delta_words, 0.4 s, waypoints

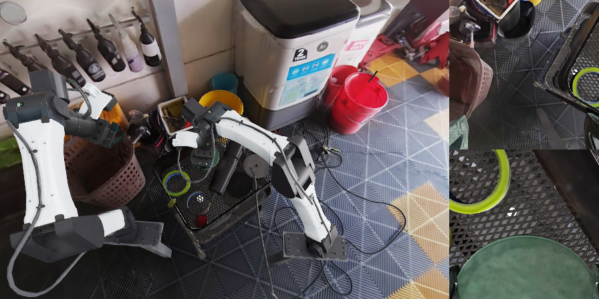R -72 759 389, -27 96 -3, -2 3 100, 96. L -319 587 376, 19 89 41, 92 -1 -40, 83. Camera 861, 2 88 48, 100 -2 0

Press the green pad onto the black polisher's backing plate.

R right 59 up 59 away 49 tipaway 1 cw 30 close 10 L right 0 tipaway 0 open 1
